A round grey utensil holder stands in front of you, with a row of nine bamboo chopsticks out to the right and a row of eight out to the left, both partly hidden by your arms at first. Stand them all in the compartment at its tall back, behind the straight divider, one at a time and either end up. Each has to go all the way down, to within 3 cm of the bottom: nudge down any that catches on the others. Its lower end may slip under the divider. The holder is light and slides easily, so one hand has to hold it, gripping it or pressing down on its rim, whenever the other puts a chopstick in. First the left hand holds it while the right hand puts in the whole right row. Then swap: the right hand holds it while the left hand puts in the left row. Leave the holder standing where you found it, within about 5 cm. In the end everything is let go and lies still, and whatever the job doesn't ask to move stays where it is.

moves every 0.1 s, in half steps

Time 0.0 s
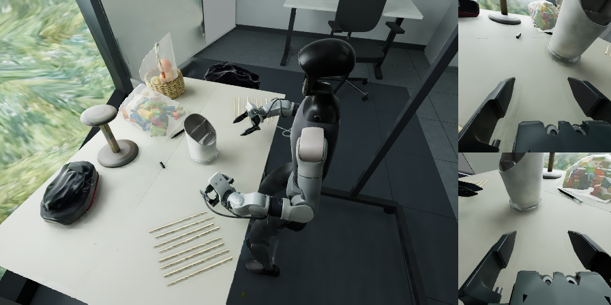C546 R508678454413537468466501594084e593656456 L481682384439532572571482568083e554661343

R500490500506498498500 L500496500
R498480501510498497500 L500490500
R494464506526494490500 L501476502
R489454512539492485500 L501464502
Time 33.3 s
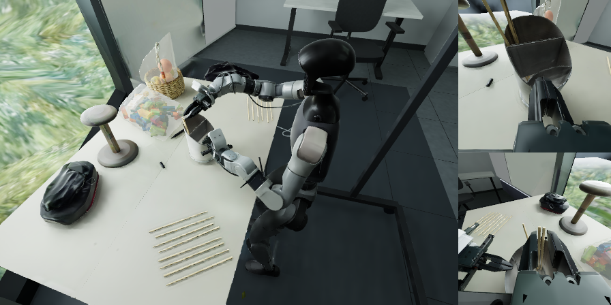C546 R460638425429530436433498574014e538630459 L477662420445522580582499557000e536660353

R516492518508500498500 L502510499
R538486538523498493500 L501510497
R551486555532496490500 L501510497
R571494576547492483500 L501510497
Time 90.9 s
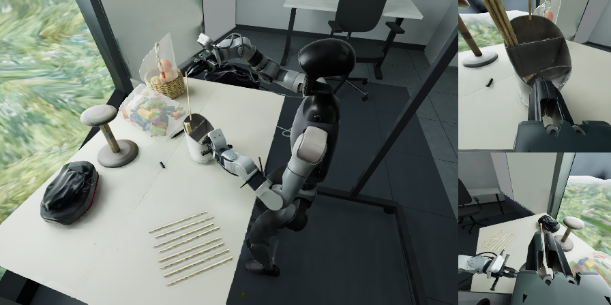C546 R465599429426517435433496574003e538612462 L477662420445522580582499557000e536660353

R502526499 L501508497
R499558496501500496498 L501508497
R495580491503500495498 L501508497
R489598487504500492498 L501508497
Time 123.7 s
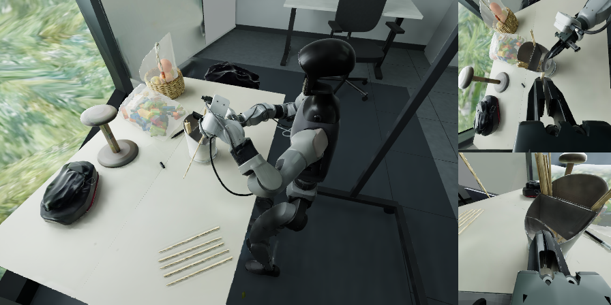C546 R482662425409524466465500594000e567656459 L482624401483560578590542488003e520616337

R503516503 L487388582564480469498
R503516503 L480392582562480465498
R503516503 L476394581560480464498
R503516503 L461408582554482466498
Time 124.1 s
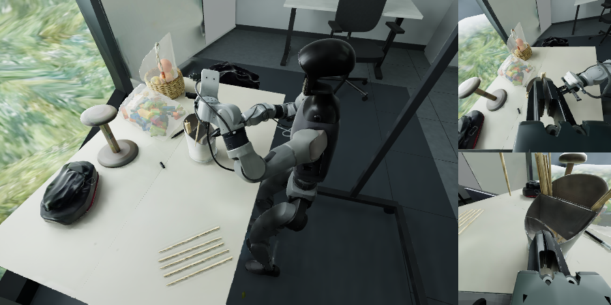C546 R482662425409524466465500594000e567656459 L479606417482531593597522511003e512616349

R503516503 L449418584548484468498
R503516503 L442446575534488476498
R503516503 L446468566522490484498
R503516503 L456484546511494496498
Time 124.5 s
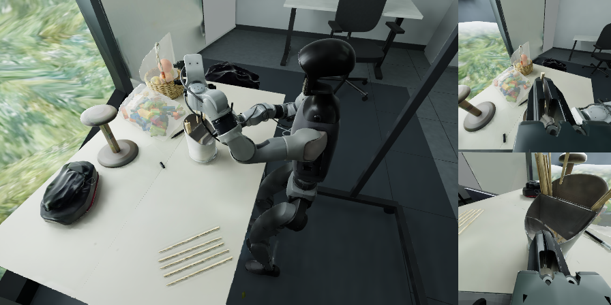C546 R482662425409524466465500594000e567656459 L470598430479515597598502520003e508614363

R503516503 L471492533504496501498
R503516503 L487492517
R503516503 L502490512
R503516503 L507488508500502506498
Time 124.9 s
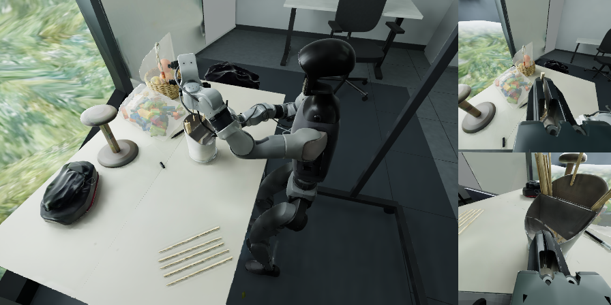C546 R482662425409524466465500594000e567656459 L466599432477514596597500523003e507613366

R503516503 L509486508500502506498
R503516503 L509486508500502506498
R503516503 L509486508500502506498
R503516503 L508490506502502506498
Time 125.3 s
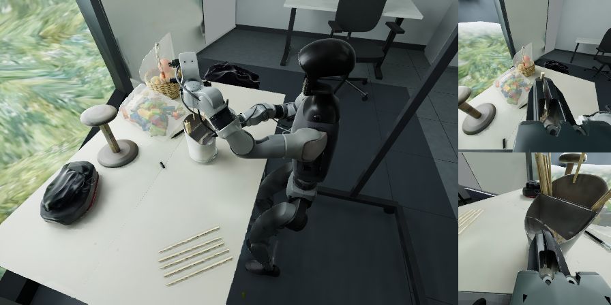C546 R482662425409524466465500594000e567656459 L467598433478514596597502522003e508613366

R503516503 L506494504
R503516503 L503496503
R503516503
R503516503
R503516503
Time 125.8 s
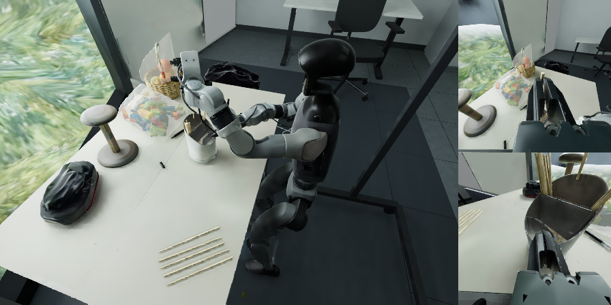C546 R482662425409524466465500594000e567656459 L467597433478513597597503522003e507613366

R503516503
R503516503
R503516503
R503516503
R503516503 L501516502498500501498
R503516503 L501534502
R503516503 L503568516490502501498
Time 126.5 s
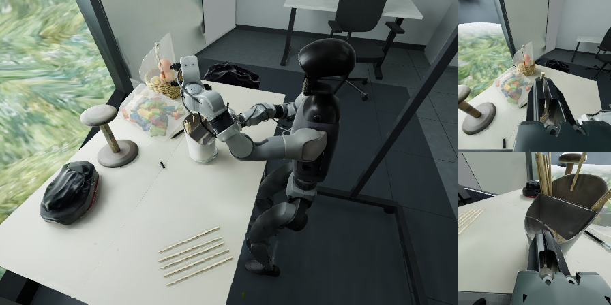C546 R482662425409524466465500594000e567656459 L467602433477515596597502523003e507617366

R503516503 L507590529484502503498
R503516503 L508610539479500507498
R503516503 L507618540477500507498
R503516503 L507604534482500508498
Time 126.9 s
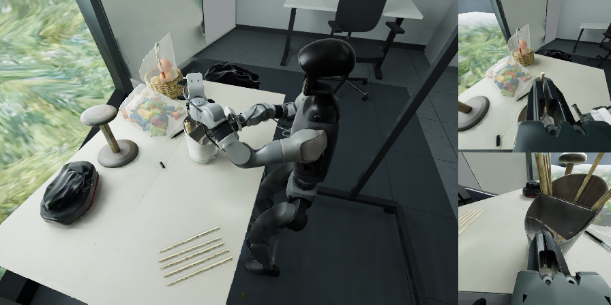C546 R482662425409524466465500594000e567656459 L468622440478525594598505521003e508626367

R503516503 L502592527485500507498
R503516503 L500564515491500505498
R501516504 L501542508495500504498
R503516503 L498522501497498503514
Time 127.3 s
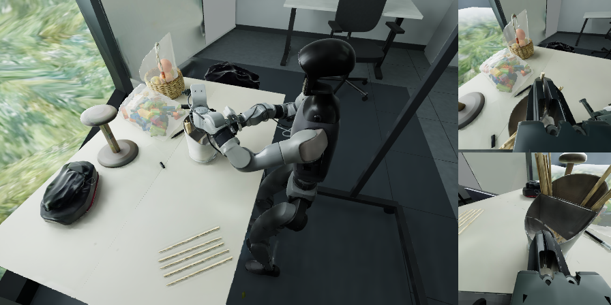C546 R482662425409524466465500594000e567656459 L469633442478530593597508521004e509631368

R503516503 L498510501499500503512
R503516503 L503496491496502506507
R503516503 L507490481492504507500
R503516503 L512486454482508514500
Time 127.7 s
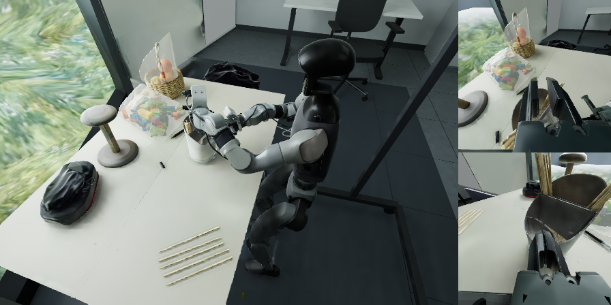C546 R482662425409524466465500594000e567656459 L469633440477532592597512520013e509630365

R503516503 L520484433473514519500
R503516503 L526494403459520528500
R503516503 L531508389450524533500
R503516503 L531526381444526535500
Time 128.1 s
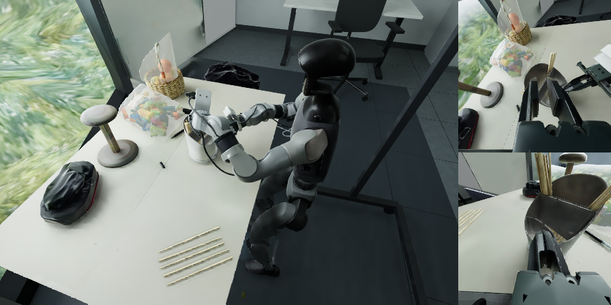C546 R482662425409524466465500594000e567656459 L472632421480550584595532504013e511624352

R503516503 L532534383443528533500
R503516503 L527548382440526530500
R503516503 L525552381440526528500
R503516503 L520558380439526526500
